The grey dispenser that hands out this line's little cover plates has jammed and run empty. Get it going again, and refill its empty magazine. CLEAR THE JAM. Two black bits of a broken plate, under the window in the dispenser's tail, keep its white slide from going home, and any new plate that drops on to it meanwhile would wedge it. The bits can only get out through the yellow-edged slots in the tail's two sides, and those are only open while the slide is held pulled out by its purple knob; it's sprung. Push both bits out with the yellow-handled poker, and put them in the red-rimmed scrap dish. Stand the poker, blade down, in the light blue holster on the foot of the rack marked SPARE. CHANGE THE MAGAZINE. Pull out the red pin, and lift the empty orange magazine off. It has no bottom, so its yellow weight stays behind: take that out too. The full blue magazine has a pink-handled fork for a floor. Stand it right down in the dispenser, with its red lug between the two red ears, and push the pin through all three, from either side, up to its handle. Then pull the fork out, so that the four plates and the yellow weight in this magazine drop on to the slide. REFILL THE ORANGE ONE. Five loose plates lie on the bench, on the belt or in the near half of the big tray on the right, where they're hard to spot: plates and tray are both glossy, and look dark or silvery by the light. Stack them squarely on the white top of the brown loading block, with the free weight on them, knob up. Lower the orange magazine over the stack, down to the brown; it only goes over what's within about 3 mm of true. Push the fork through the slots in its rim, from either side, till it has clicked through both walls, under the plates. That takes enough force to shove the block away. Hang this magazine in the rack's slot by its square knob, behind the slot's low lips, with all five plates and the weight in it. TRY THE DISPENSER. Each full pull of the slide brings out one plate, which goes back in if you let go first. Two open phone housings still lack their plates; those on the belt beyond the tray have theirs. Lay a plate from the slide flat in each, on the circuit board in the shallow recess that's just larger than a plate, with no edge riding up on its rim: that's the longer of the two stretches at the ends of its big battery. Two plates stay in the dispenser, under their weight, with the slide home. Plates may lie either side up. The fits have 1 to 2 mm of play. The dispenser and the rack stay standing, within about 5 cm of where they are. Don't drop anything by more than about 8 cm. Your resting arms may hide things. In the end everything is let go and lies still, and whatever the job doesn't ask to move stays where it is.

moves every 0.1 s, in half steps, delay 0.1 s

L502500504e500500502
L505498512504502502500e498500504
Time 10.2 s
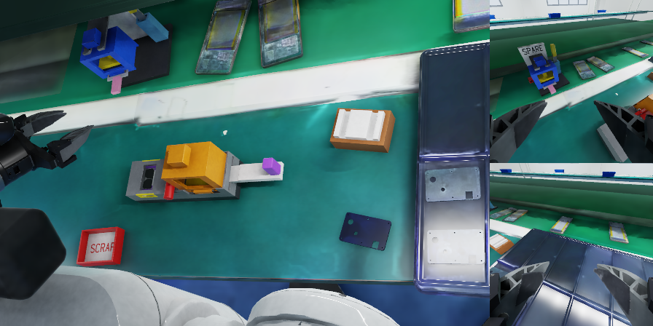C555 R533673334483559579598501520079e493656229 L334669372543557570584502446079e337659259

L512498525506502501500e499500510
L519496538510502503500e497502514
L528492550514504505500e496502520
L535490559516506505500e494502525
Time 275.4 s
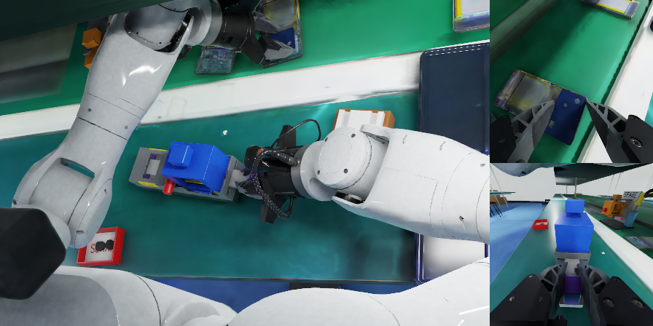C555 R403693341413541526528499596018e519634283 L421700405543588522542502409050e356645322

R502504500
R502504500
R502504500
R502504500
R502504500
R502504500
R502504500
R502504500
R502504500
R502504500
R502504500
R502504500
R502504500 L500510500
R502504500 L500520500
R502504500 L498520498
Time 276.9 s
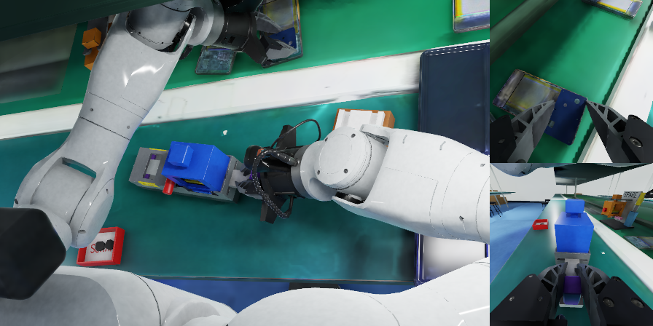C555 R403693341413541526528499596018e519634283 L422701406542588522543502410050e356646322

R502504500 L498514498
R502504500 L500506500
R502504500 L500504498
R502504500 L498502498500502500514
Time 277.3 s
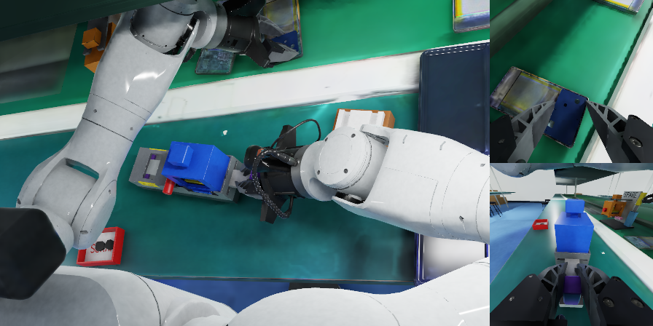C555 R403693341413541526528499596018e519634283 L422703406542588522543502410050e357646321

R502504500 L498502498500502500513
R502504500 L498502500500500500511
R502504500
R502504500
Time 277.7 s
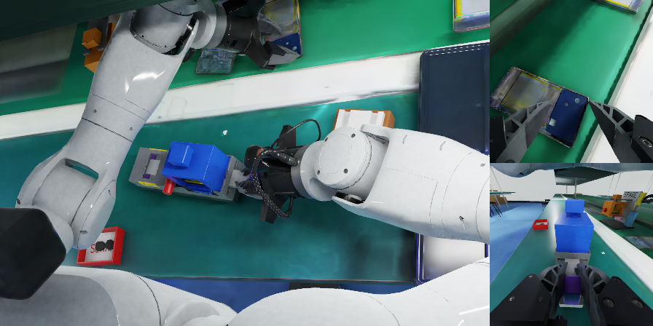C555 R403693341413541526528499596018e519634283 L422703406542588522543502410061e356646321

R502504500
R502504500
R502504500 L502488500502500496500
R502504500 L502476500505502490500
R502504500 L500468502507502487500
R502504500 L498474500505500490500
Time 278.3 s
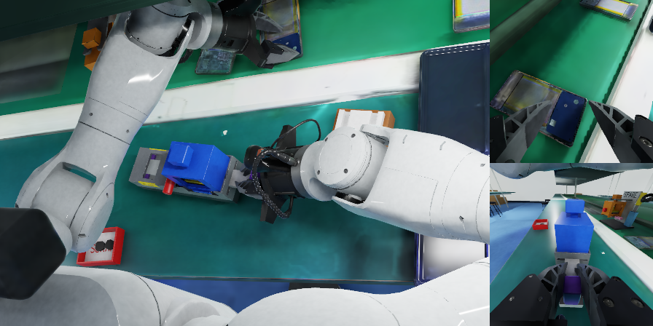C555 R403693341413541526528499596018e519634283 L422699405547585524542502409061e355647320

R502504500 L500472500505500490509
R502504500 L500470502507500487509
R502504500 L498466504507500487506e496514480
R502504500 L498468502507500487500
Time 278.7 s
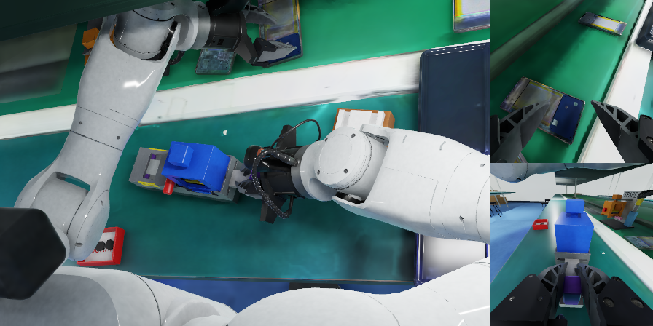C555 R403693341413541526528499596018e519634283 L422695405553581526542502409070e353648317

R502504500 L502466502507500485508
R502504500 L500468500507500485508
R502504500 L498468502507498487505
R502504500 L498478502505498492500
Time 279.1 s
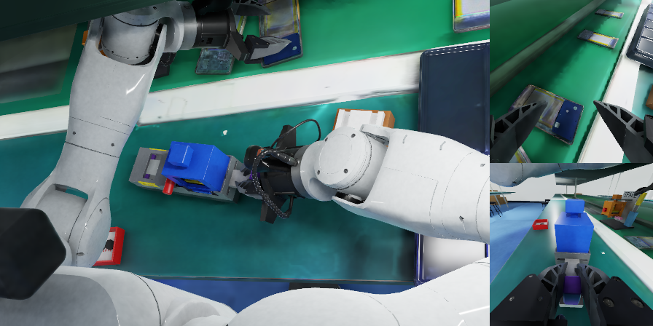C555 R403693341413541526528499596018e519634283 L422688406561573530542502409078e352651314

R502504500 L500488502
R502504500 L498496500
R502504500
R502504500
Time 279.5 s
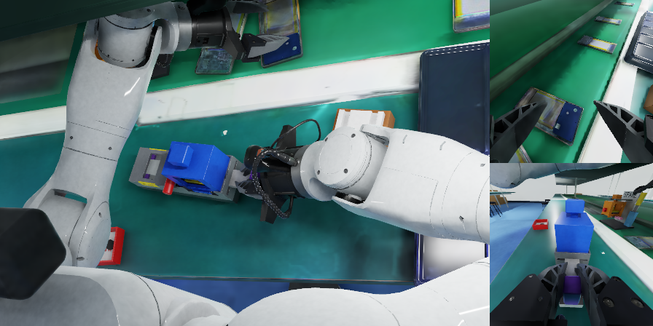C555 R403693341413541526528499596018e519634283 L422686406563572531542502409078e351652313

R502504500
R502504500
R502504500
R502504500
R502504500
R502504500
R502504500
R502504500
R502504500
R502504500 L496496500502500500500e494498499
R502504500 L484488497506502501500e473496494
R502504500 L471480489512506505500e449490488
R502504500 L464472473517510507500e424482481
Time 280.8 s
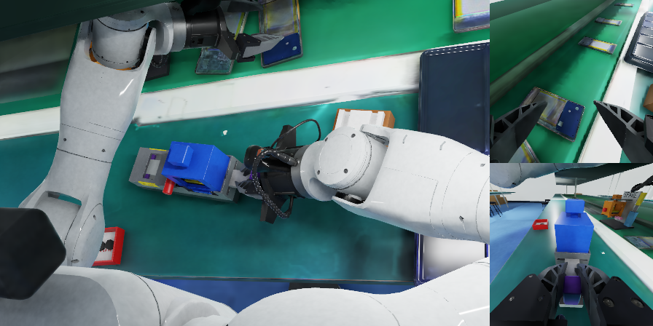C555 R403693341413541526528499596018e519634283 L419683405562570534542507409078e345650311

R502504500 L464470453517512507500e407472472
R502504500 L468474429515518509500e397460465
R502504500 L477484398511522509500e392446459
R502504500 L487496371505524510500e394434455
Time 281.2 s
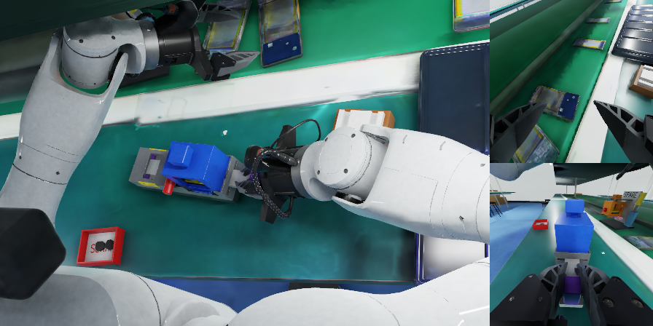C555 R403693341413541526528499596018e519634283 L412678395563569535533517407078e329644306

R502504500 L490510346495526510500e404422454
R502504500 L493516332487526507500e416414457
R502504500 L491518330483522508500e428412460
R502504500 L490520336479518508500e445416465
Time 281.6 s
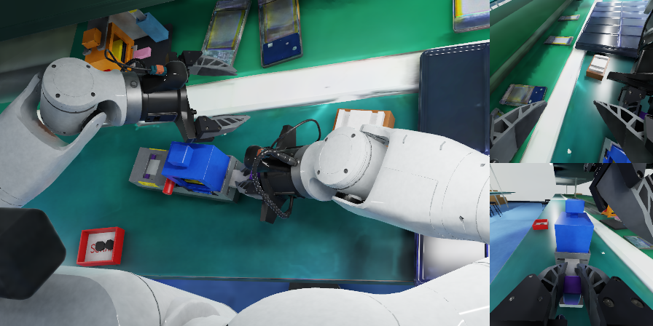C555 R403693341413541526528499596018e519634283 L410678365564574522518513402078e310628298

R502504500 L489514356478514506500e459426471
R502504500 L488510389482508504500e472442478
R502504500 L494506430490504503500e485466485
R502504500 L497504470e495488494
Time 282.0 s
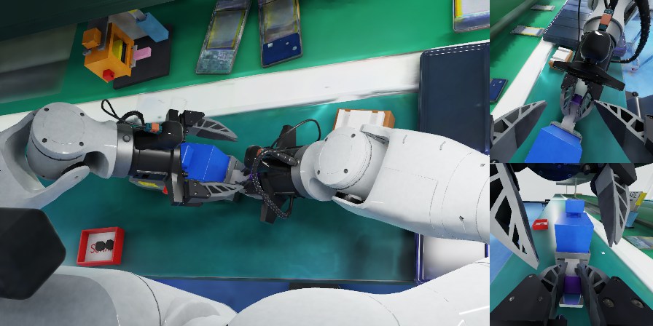C555 R403693341413541526528499596018e519634283 L408680340563578507510501401078e302615293

R502504500 L499502492
R502504500
R502504500
R502504500
R502504500
R502504500
R502504500
R502504500
R502504500
R502504500
R502504500
R502504500
R502504500
R502504500 L502502500
R502504500 L502504500
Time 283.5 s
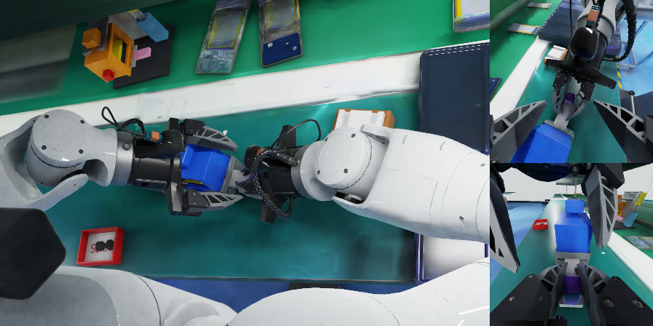C555 R403693341413541526528499596018e519634283 L408681337562578506509500400078e301614292

R502504500 L506514497498502502500
R502504500 L508526497499500506500
R502504500 L508516499
R502504500 L508514499498500504500
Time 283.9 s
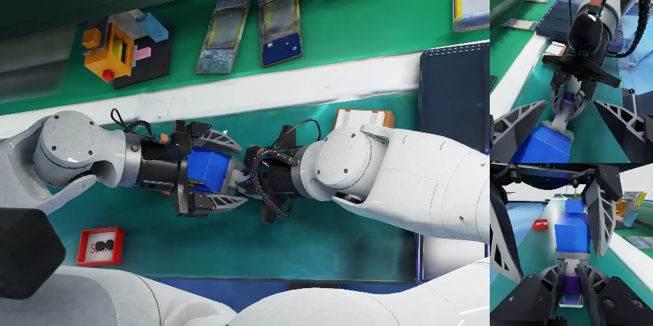C555 R403693341413541526528499596018e519634283 L409684337560580505509500400078e303618293

R502504500 L506518501501500506500
R502504500 L508516499
R502504500 L508514497498500504500
R502504500 L506516499499500506500
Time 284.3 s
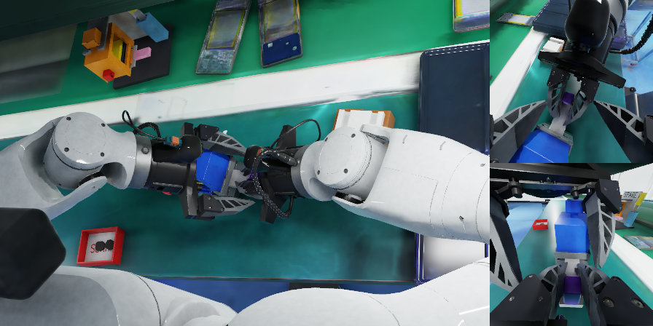C555 R403693341413541526528499596018e519634283 L410687337558581505509500400078e304621294

R502504500 L510516499501500506500
R502504500 L506510499
R502504500 L506508497498500504500
R502504500 L504510500499500506500
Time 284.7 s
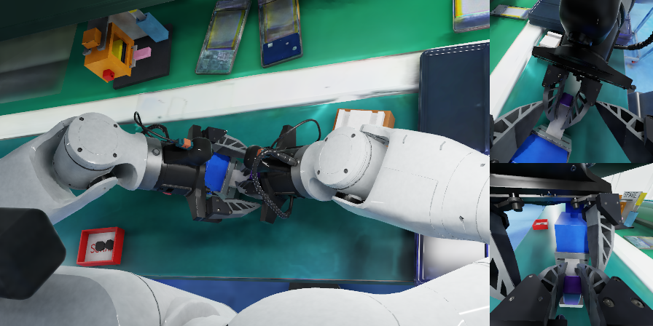C555 R403693341413541526528499596018e519634283 L411690337554584505509500400078e307624296

R502504500 L508510499
R502504500 L506510499500500504500e507500515
R502504500 L502506500e503494514
R502504500 L500506500
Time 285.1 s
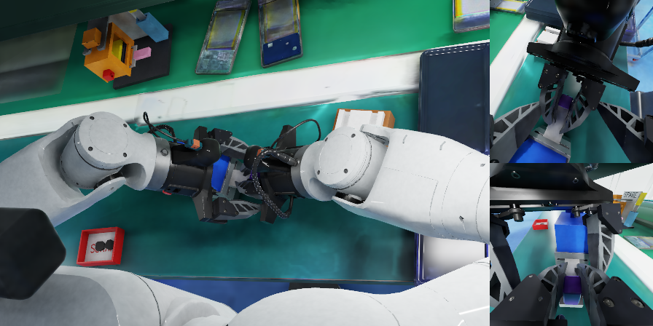C555 R403693341413541526528499596018e519634283 L412692336552585504509500400078e308626297

R502504500 L500508502500500504500
R502504500 L500510502
R502504500 L500508500
R502504500 L496508500
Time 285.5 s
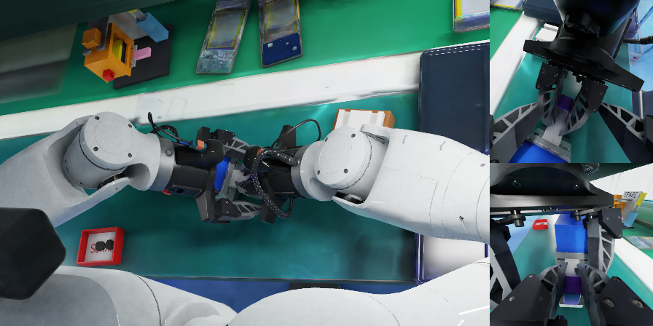C555 R403693341413541526528499596018e519634283 L412693336551586504509500400078e309626298

R502504500 L494510503
R502504500 L492512501
R502504500 L488514501e497488508
R502504500 L486516501e497486508
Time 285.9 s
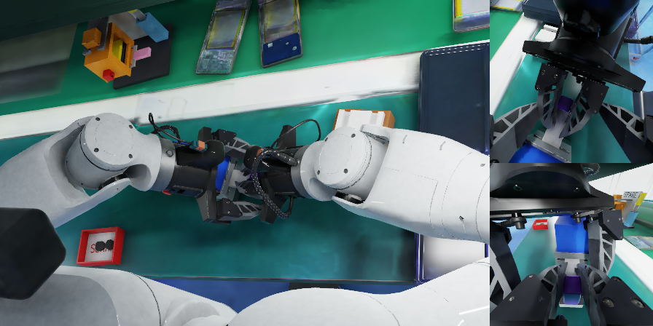C555 R403693341413541526528499596018e519634283 L413694336552585505508500400078e309626299

R502504500 L484516503499500506500
R502504500 L482518504499498506500
R502504500 L480520504499496506500
R502504500 L480520504499496506500
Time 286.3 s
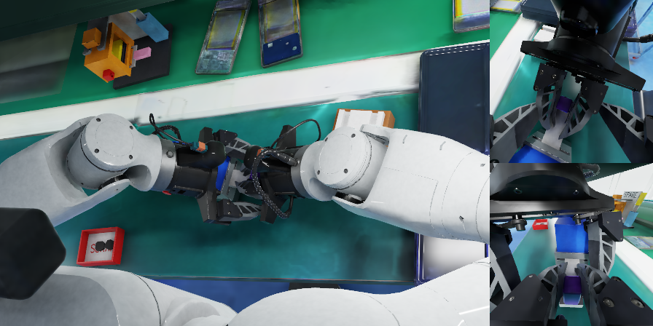C555 R403693341413541526528499596018e519634283 L413694336552585504507501400078e308624300

R502504500 L480518502499496506500
R502504500 L480518502497496506500
R502504500 L480518502497496506500
R502504500 L480518502497496506500
R502504500 L480518504499496506500
R502504500 L480518504499496506500
R502504500 L480518504499496506500
R502504500 L480518504499496506500
R502504500 L480518504499496506500
R502504500 L480518504497496506500
R502504500 L480518502497496506500
R502504500 L480518504499496506500
R502504500 L480518504499496506500
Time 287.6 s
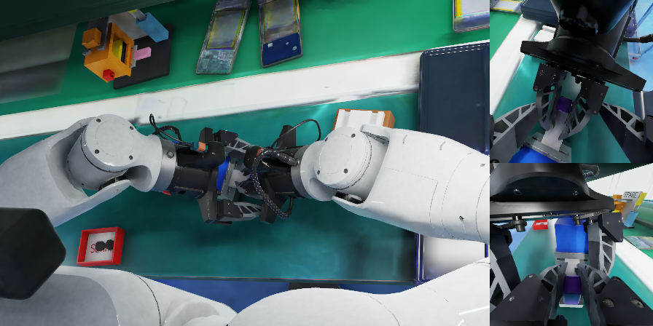C555 R403693341413541526528499596018e519633283 L413694336553585504507501400078e308624299

R508506501 L480518504499496506500
R514508503498502496490 L480518504499496506500
R522508500 L480518504497496506500
R528508500 L480518502497496506500
R530508497 L478518504499496506500
R530508499 L478518504499496506500
R530508499 L478518504499496508500
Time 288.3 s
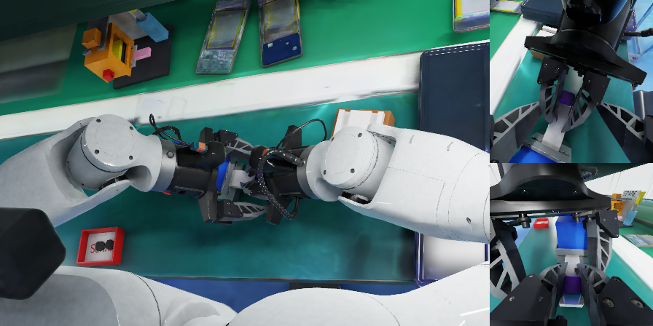C555 R406693340413542526528499596018e520632282 L413694336553585504507501400077e308624299

R530508499 L478518504499496508500
R530508499 L478518504499496508500
R532508499 L480518504497496506500
R532508499 L480518504497496506500
